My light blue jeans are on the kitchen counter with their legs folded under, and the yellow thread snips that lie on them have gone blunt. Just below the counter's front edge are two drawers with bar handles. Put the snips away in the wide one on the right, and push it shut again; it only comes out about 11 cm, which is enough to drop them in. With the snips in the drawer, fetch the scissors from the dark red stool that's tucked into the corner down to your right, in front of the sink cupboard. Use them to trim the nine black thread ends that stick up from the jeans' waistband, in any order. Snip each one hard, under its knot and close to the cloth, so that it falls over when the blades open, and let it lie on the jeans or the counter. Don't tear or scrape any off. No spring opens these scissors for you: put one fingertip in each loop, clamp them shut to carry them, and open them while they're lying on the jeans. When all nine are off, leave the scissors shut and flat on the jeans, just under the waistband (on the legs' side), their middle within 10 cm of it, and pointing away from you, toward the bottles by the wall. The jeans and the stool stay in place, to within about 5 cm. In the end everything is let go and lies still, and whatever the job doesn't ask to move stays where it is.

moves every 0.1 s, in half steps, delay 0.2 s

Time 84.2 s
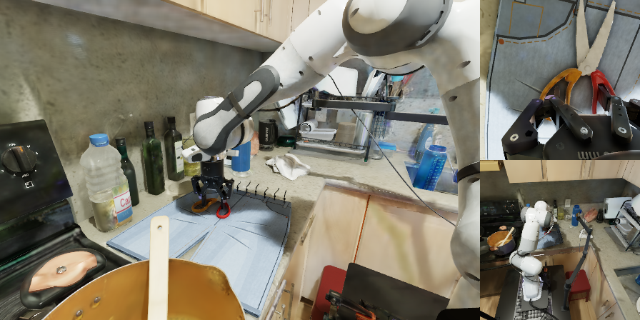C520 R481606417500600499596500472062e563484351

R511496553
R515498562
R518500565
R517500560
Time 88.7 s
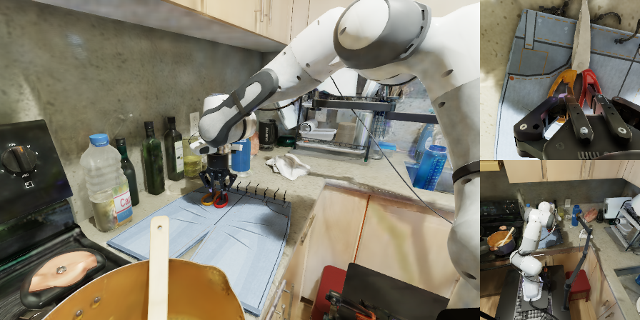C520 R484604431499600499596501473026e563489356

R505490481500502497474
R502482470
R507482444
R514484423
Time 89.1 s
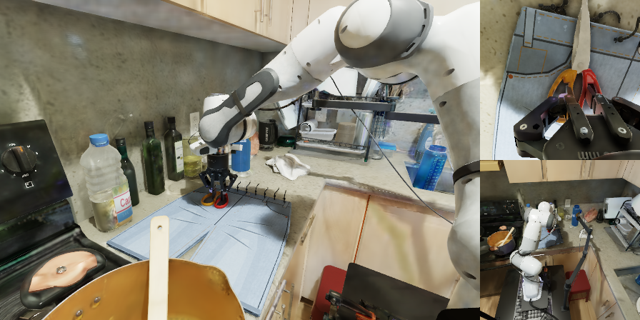C520 R484604430500600500596500474026e563488355

R519486407
R524486398
R523492419
R519498440500506503490
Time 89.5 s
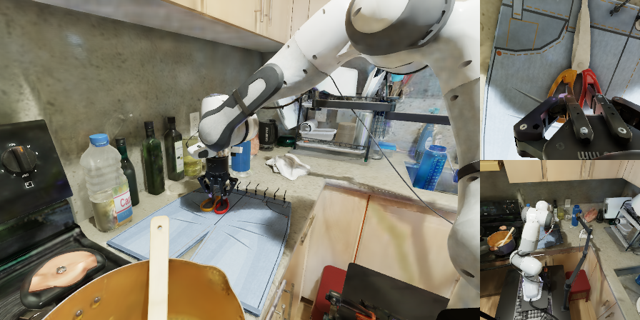C520 R485604420501600500597499475026e565483351

R513502467500506503490
R506504485498506504490
R502504493497508502514
R499504496497508502512
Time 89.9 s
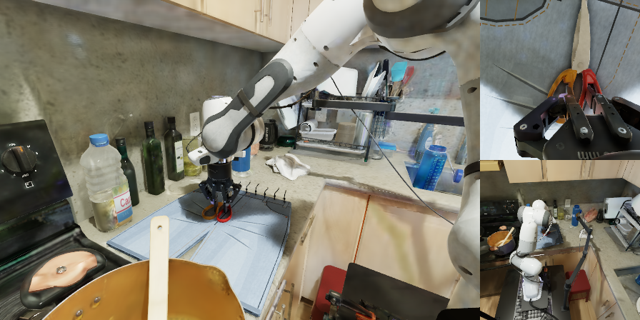C520 R488604411501600501597499476026e566478346

R499504496497508502512
R498504494497508502505
R498504497497506502505
R498504497497506502505
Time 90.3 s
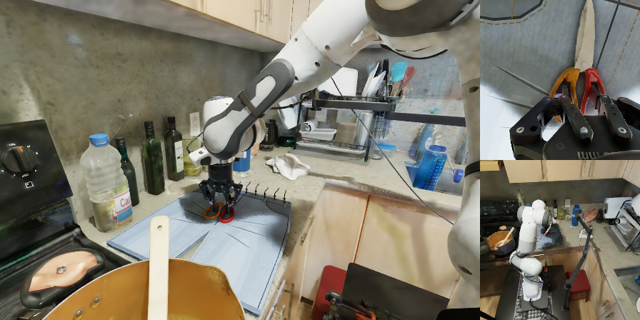C520 R488605410501600501597500475038e567478345

R496504498497506502523
R496504501497506502518
R498504507497506502516
R499502516498504501506
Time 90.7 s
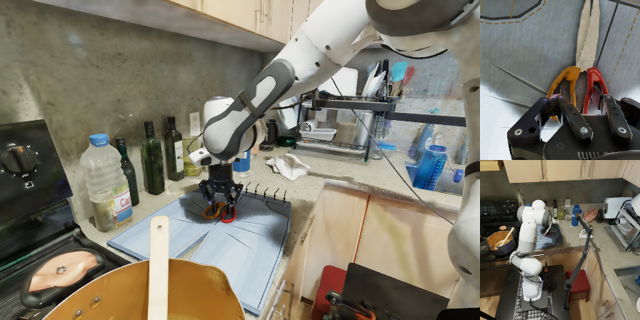C520 R488605410500600501597500475051e567478345

R500500523
R500500526
R496500524
R493500521
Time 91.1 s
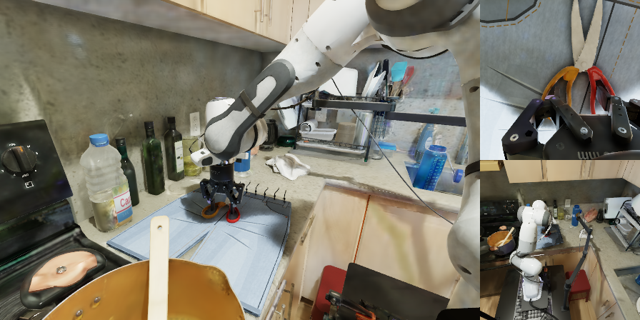C520 R489605411500600500596500473062e567478345

R491500517
R489500516
R488500514
R488500514
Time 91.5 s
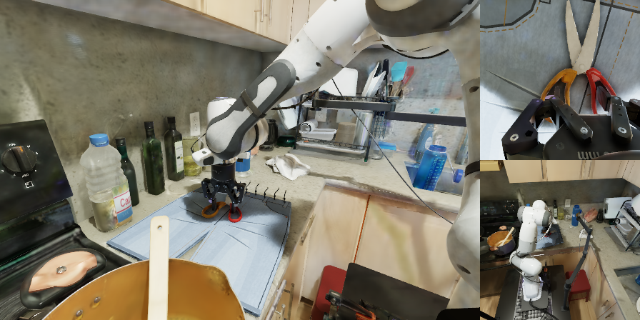C520 R490605411500600500596500472062e567478345

R488500514
R492500509
R496500505
hold
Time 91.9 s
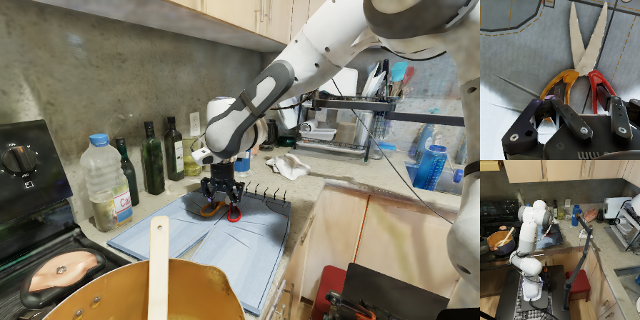C520 R489605413499600500596501472062e567479346

hold
R505500496
R504500495
R504500495
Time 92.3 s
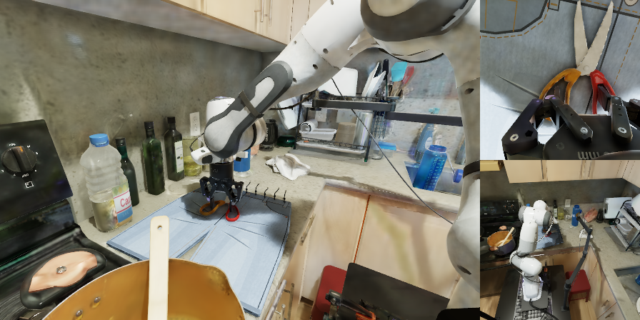C520 R488605414499600500596501472062e567479347

R502500496
hold
hold
hold
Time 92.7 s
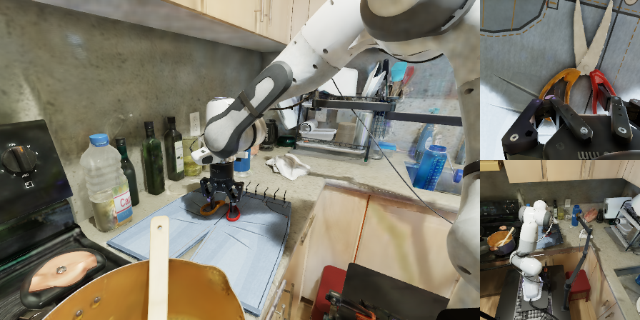C520 R488606413500600500596500473062e567479347

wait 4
R506498511
R509496521
R514496535
R516498543
R517500550
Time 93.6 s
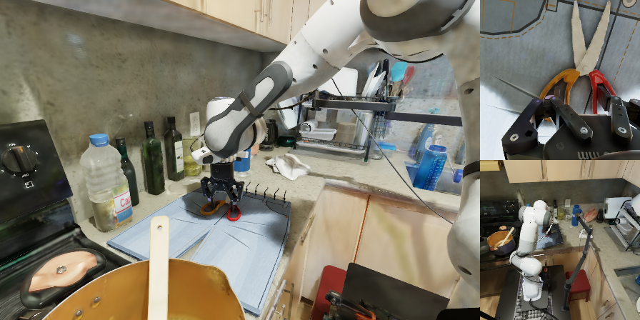C520 R489605415500600500596500473062e567479347

R515504555
R512506551
R511506547
R508506537
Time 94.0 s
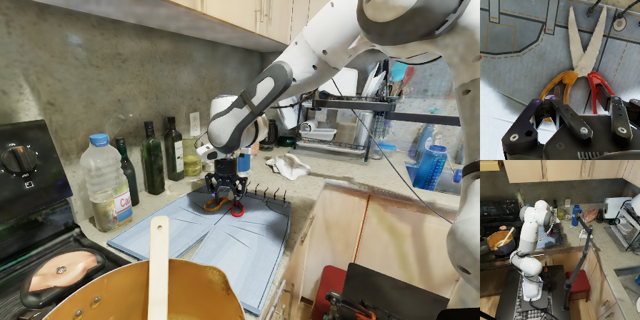C520 R492604421500600501596500472062e567480349

R506504531
R503502520
R501502512
R499502506498500501460
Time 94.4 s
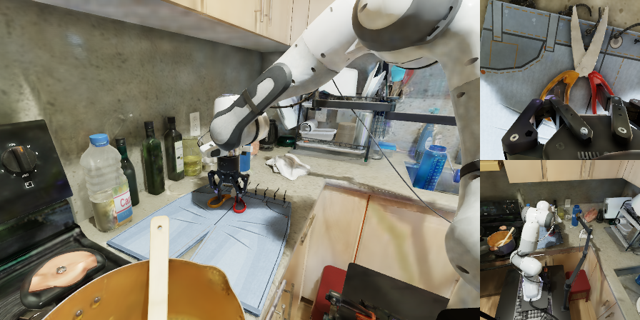C520 R493604426500600501596500472062e567482351

R500502503498500501460
R500502503498500501460
R500504503498500501460
R498504504498500501460
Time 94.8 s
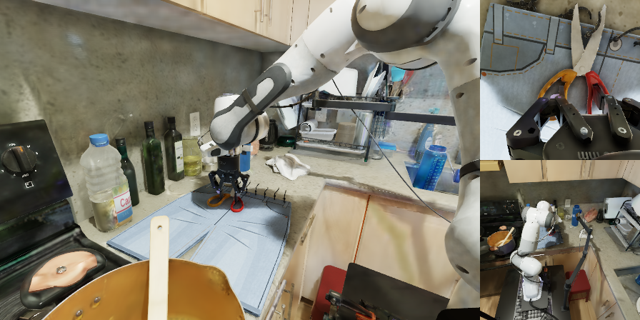C520 R494604426500600500596500472046e567482351

R498506504498500501460
R498508504498500501511
R498508504498500501511
R498510504498500501525
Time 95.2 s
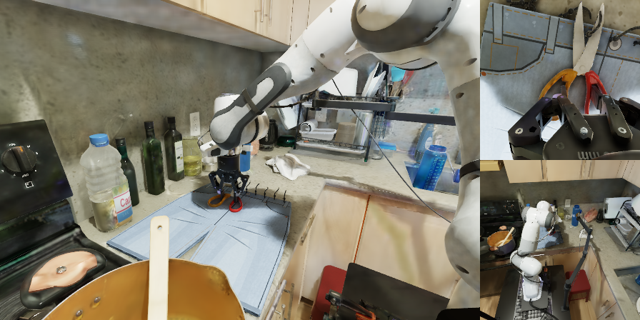C520 R494604426501600500596499472042e567482351

R498510504498500501520
R500508503500500503515
R500506503500500503506
R498502501
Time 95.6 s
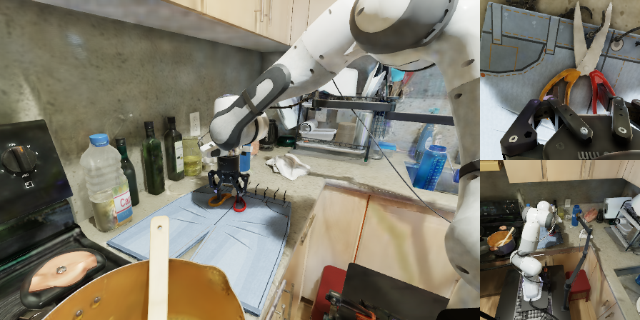C520 R493605427501600500596499472067e567483352

R498500501
R497498500
hold
hold
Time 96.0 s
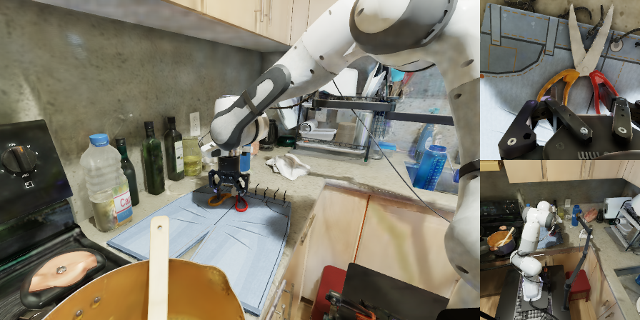C520 R494605427500600500596499472072e567483352

hold
hold
hold
hold
